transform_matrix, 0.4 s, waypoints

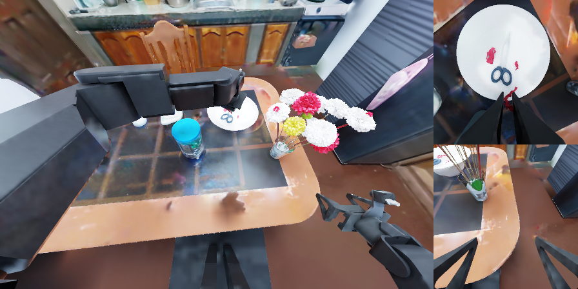R 270 -363 101, 79 0 -62, 0 -100 0, 99. L 613 -30 156, 30 -13 -94, -44 -90 -1, 15. Base. Camera 216 27 533, 50 0 -87, 1 -100 0
right matrix: 0.617 -0.001 0.787 0.270 0.002 -1.000 -0.003 -0.363 0.787 0.003 -0.617 0.101; gripper: 0.099
left matrix: 0.847 -0.439 0.300 0.613 -0.419 -0.898 -0.132 -0.030 0.327 -0.014 -0.945 0.156; gripper: 0.015
base: 0.000 0.000 0.000

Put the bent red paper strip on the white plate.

left matrix: 0.861 -0.414 0.296 0.641 -0.400 -0.910 -0.111 -0.059 0.315 -0.023 -0.949 0.133; gripper: 0.000
base: 0.000 0.000 -0.001
